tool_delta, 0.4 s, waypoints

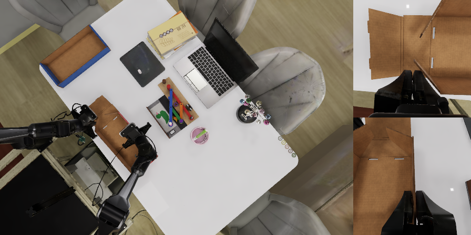R -216 1022 33, -47 74 49, 74 3 67, 3. L -408 1004 63, 16 97 17, 64 3 -76, 0. Camera 1063, 0 100 9, 100 0 0

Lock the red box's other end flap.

R501498501501500500497 L539501491502496500500
